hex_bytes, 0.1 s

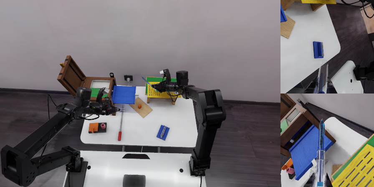R 63 808 612, -87 35 34, 49 57 66, 9. L -130 741 417, 83 50 22, 55 -75 -38, 10. Camera 1007, -2 82 57, 100 2 0

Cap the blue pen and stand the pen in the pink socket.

76D74980585383965FFFF800800800800800800FFF
